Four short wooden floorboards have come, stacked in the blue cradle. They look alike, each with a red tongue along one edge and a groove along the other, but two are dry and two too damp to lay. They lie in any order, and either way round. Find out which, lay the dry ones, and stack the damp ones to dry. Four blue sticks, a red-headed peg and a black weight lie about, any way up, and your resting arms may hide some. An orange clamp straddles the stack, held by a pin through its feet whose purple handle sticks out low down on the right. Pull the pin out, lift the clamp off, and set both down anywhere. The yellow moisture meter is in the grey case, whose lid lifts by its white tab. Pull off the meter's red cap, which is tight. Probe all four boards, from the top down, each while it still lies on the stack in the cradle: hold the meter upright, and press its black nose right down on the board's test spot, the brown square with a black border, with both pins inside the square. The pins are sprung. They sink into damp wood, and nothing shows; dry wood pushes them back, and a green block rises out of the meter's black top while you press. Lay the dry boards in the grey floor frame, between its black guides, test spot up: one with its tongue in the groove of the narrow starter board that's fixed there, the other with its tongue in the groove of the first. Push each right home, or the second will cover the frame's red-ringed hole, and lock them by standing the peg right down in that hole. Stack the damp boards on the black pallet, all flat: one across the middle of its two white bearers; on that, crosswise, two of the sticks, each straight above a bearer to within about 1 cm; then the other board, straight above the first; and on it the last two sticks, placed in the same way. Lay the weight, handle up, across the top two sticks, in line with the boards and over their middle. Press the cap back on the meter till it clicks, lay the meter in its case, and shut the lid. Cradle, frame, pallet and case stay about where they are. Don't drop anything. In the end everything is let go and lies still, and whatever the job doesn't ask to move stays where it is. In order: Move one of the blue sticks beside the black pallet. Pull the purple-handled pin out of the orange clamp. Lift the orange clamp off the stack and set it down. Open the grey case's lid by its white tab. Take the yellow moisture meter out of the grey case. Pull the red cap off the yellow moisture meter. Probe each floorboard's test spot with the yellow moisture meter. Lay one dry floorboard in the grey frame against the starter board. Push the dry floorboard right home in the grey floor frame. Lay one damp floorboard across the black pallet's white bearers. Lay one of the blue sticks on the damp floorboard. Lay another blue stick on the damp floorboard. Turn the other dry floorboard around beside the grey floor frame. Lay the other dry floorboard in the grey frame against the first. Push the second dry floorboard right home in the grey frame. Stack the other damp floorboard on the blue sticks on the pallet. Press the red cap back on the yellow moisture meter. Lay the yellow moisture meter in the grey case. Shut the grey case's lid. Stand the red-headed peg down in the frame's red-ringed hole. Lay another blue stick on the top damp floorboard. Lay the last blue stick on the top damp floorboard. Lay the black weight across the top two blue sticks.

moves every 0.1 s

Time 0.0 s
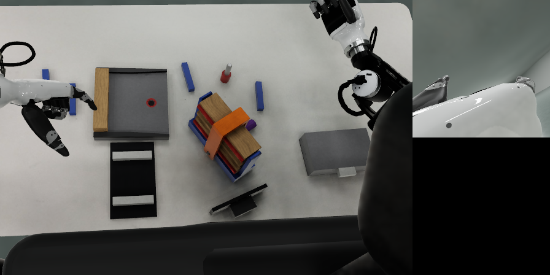C565 R585653415454431556525550583096e621640307 L469675326571558459532525591093e425611261

R493501499500498498500e500499501
R474505495499493491500e500496503
R450510489498486482500e499492505
R434517481498481475500e499488508
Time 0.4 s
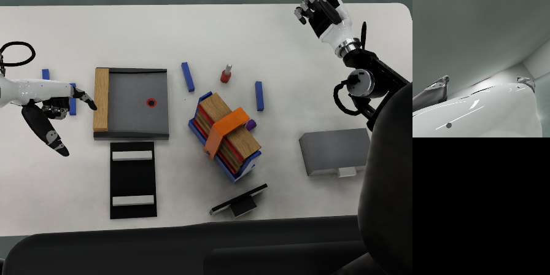C565 R571658411434443550523548585096e621638308 L469675326571558459532525591093e425611261

R430528471499478468500e498484510
R434541462500476462500e498481511
R449551456502476457500e498479511
R468558454504477455500e498478510
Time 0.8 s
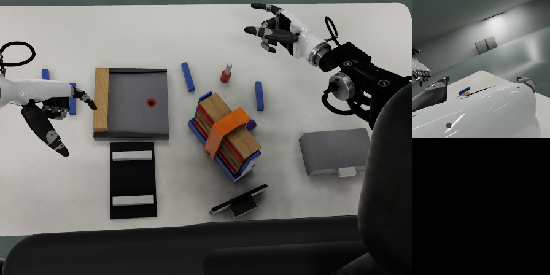C565 R546678394402494520517535592096e620631312 L469675326571558459532525591093e425611261

R490559457506479455500e498477510
R510555463509481456500e498476509
R525547471511483459500e498476508
R534537479511486463500e498478506
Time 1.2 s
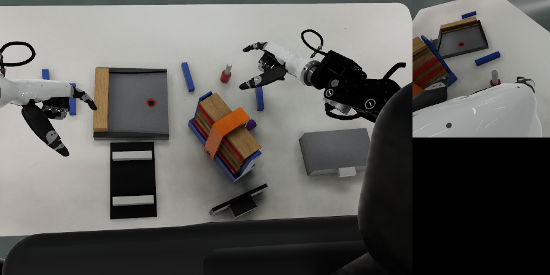C565 R550699381412548500509517598096e619623315 L469675326571558459532525591093e425611261

R537527486510488469500e499481505
R535518491509490476500e499484504
R528511495507493483500e499487502
R517504498504496490500e499492501
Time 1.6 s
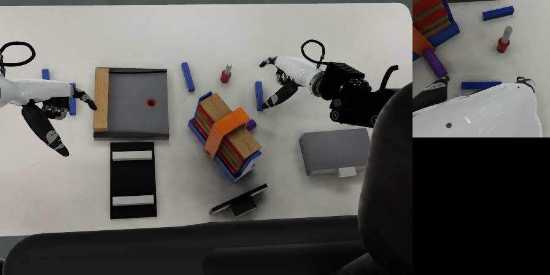C565 R564708376437578497498502600096e618616317 L469675326571558459532525591093e425611261

R507500500502498496500e500496501
R502499500
hold
hold
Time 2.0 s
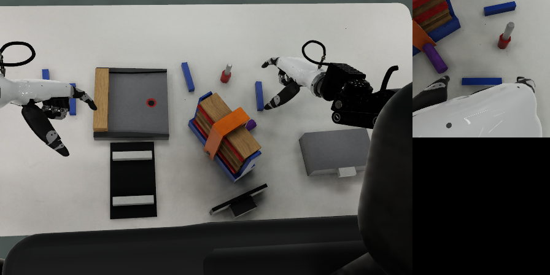C565 R565708376439579497497502600096e618615317 L469675326571558459532525591093e425611261

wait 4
R499505500
R498510500
R498520499
R498524498
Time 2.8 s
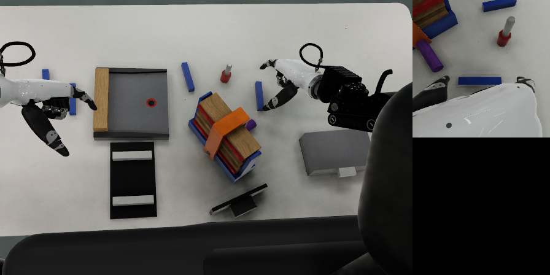C565 R565713377439579497497501600096e617619317 L469675326571558459532525591093e425611261

R498518497
R498511498
R499509499
R499507498499500500460
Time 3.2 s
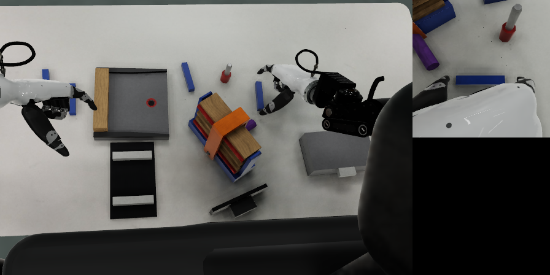C565 R565717376439579497497501600084e615623316 L469675326571558459532525591093e425611261

R499504498499500500460
R500502500500500500460
R500502499500500500460
R499501499500500500460
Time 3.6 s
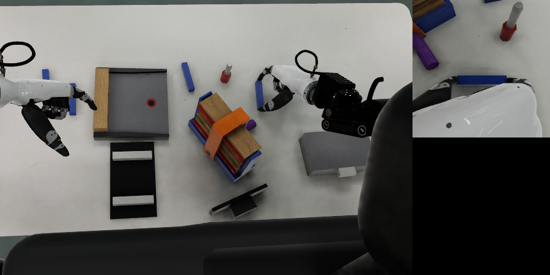C565 R565717376439579497497501600073e615623316 L469675326571558459532525591093e425611261

R499498499
R500495499
R500487500
R502480502
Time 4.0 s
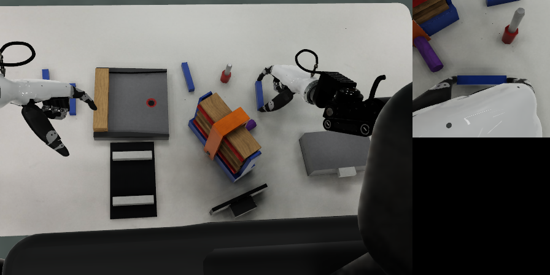C565 R564715375439579496496502600073e616621317 L469675326571558459532525591093e425611261

R501482503
R501487503
R501493502
R501496502
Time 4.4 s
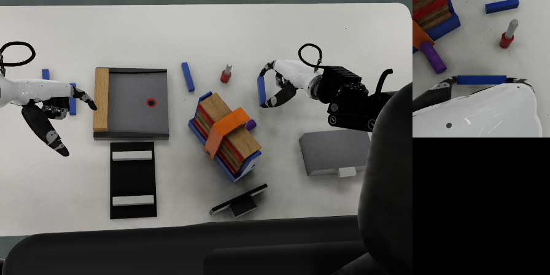C565 R564711375439579496496502600073e617617317 L469675326571558459532525591093e425611261

R501498502
R501498502
R501498502
R501498502
R500498502
hold
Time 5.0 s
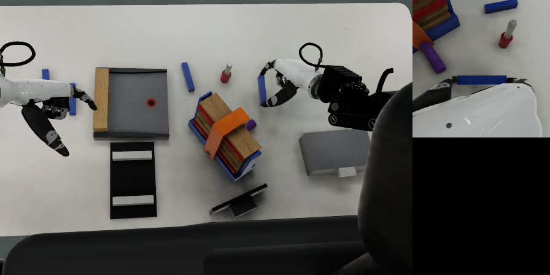C565 R565711376439579497496501600073e617617317 L469675326571558459532525591093e425611261

hold
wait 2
R499494498
R498488495499499501490
R495476490497498502490
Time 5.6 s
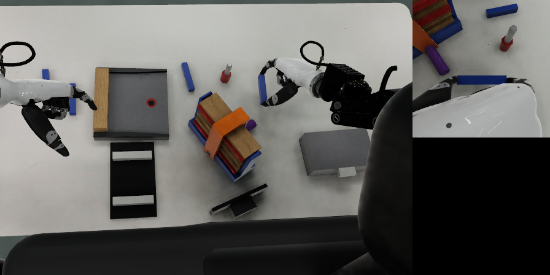C565 R564708375439579496496502600073e618615317 L469675326571558459532525591093e425611261

R494468487497498502490
R492463487498498502490
R492464486497498503490
R490466484497498503490
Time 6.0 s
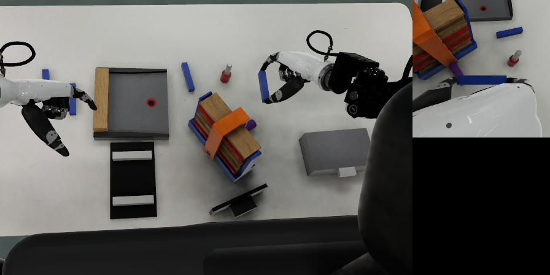C565 R561694369436576491493507600073e623603317 L469675326571558459532525591093e425611261

R490467482497497502490
R487469479497496501490
R486471479497496501490
R483474476497495501490
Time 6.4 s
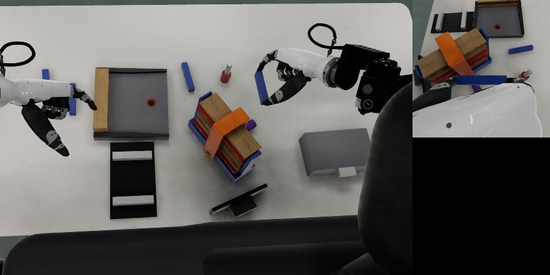C565 R555681359435574483488512599073e625592314 L469675326571558459532525591093e425611261

R482476475498495501490
R481479474498495501490
R481482474497495501490
R488489483498497500490
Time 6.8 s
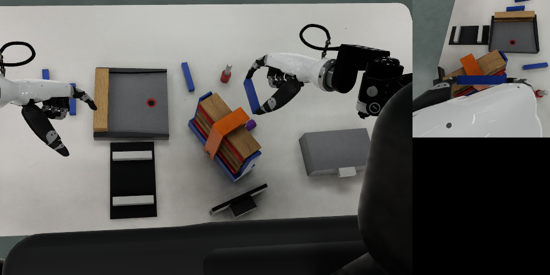C565 R548673350435573477482515597073e625587313 L469675326571558459532525591093e425611261

R487492482499496500490
R482491475498495500490
R485493480499496500490
R485494480499495500490
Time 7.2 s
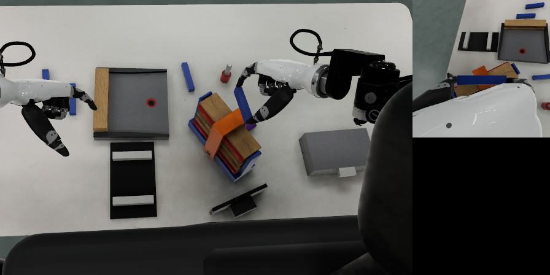C565 R542669342437572472477517596073e623584312 L469675326571558459532525591093e425611261

R481494474498494499490
R485496480499495499490
R484498480499495500490
R480498474499494500490e480490500
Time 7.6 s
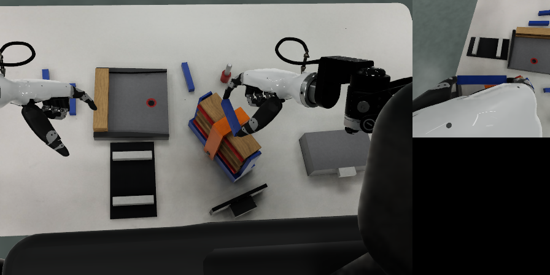C565 R535667334439572467471519594073e619583313 L469675326571558459532525591093e425611261

R485498478499495499490e481489499
R486501479500495499490
R481504474500494499490
R485504478499494499490
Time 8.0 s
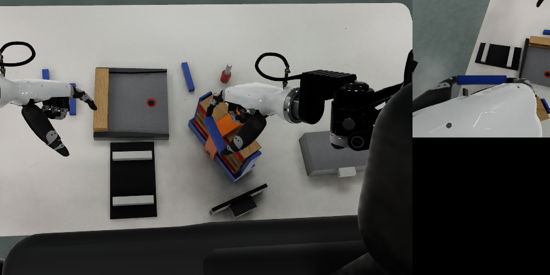C565 R529668325442572462464519591073e611580313 L469675326571558459532525591093e425611261

R486508480500494500490
R482513476501494500490e472501501
R487512478500495499490e475499500
R490517482501494499490
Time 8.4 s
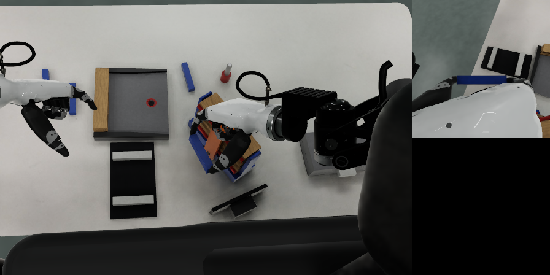C565 R523671318445573459458518589073e603581314 L469675326571558459532525591093e425611261

R488524482502494500490
R491520484501495500490
R494523488502496500490
R494531490504495501490
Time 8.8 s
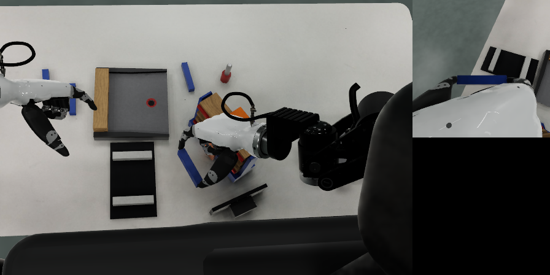C565 R519678314446574459453514587073e596586315 L469675326571558459532525591093e425611261

R497526489502496500490
R498526492502497500490e495528506
R498532496504497501490e496537506
R500526494
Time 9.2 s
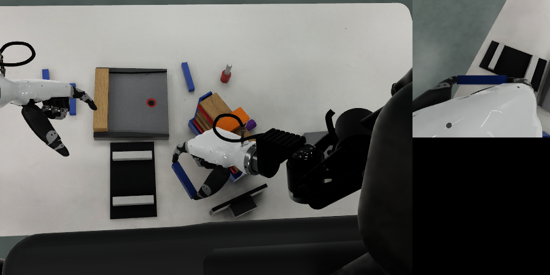C565 R518690311447575461448508585073e592597317 L469675326571558459532525591093e425611261

R501527496502498500490
R500530499504497501490
R501526496502497500490e506532502
R501521496502498501490e511531502
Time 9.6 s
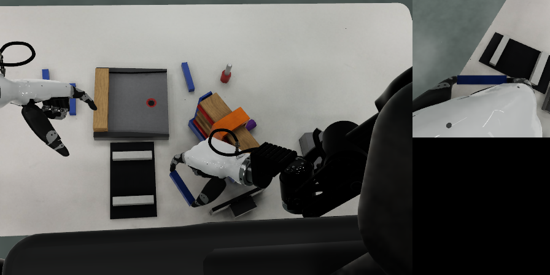C565 R518701311448577462445504583073e591608318 L469675326571558459532525591093e425611261

R502521500501501501490
R502519499501500500490
R500515498502498500490e507521499
R500512497e512522499
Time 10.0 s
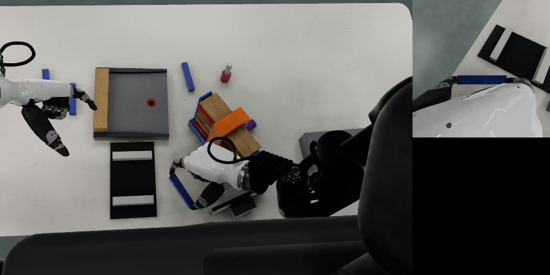C565 R518707311448578464443501582073e593616317 L469675326571558459532525591093e425611261

R502509499
R501507500500500501490
R500508500
R501509499e512518497
